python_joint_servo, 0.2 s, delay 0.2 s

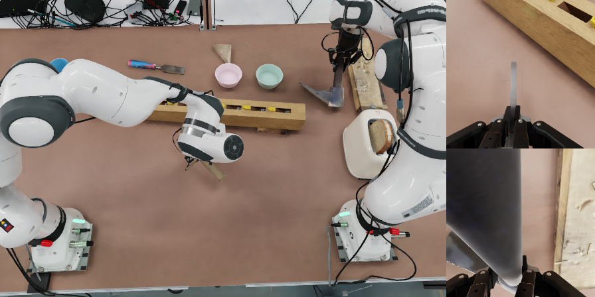R joints 10 35 -15 -94 10 113 -4, 612 -543 114, -25 1 -97, -7 -100 1, 34. L joints -42 34 -33 -114 52 113 -147, 274 68 66, 39 39 -83, 66 -75 -4, 10. Camera -200 -24 1073, 43 -2 -90, -3 -100 1
right.servo_j([0.181, 0.613, -0.259, -1.646, 0.175, 1.973, -0.063])
right.gripper.move(0.034)
left.servo_j([-0.729, 0.589, -0.572, -1.989, 0.907, 1.966, -2.563])
left.gripper.move(0.010)

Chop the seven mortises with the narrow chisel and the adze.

right.servo_j([0.167, 0.752, -0.240, -1.585, 0.200, 2.005, -0.066])
right.gripper.move(0.000)
left.servo_j([-0.786, 0.619, -0.522, -1.954, 0.947, 1.969, -2.590])
left.gripper.move(0.000)
